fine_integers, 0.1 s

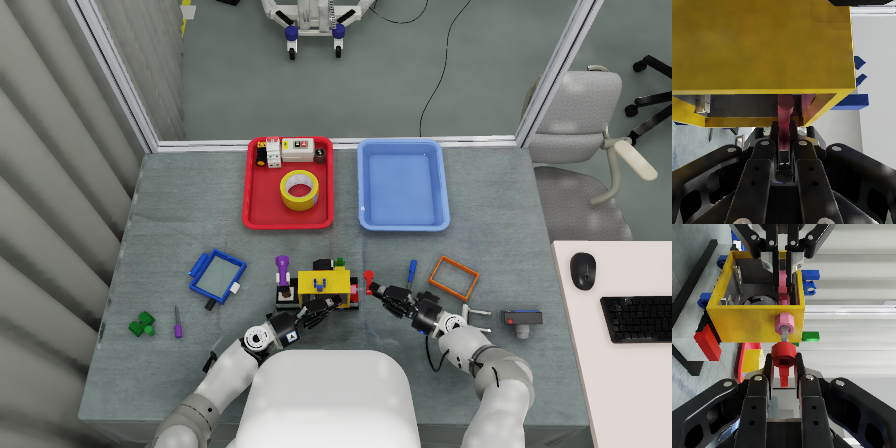R 468 -116 126, 49 87 0, 0 0 100, 21. L 438 -23 125, 52 -86 0, -1 0 100, 10. Camera -14 -23 1292, 49 0 -87, 1 -100 0
46763,-11615,12650,5117,19308,19325,2137,43760,-2337,12517,15277,4179,4304,968

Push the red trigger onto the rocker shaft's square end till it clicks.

46769,-11617,12644,5123,19305,19322,0,43673,-2627,12515,15299,4126,4257,0
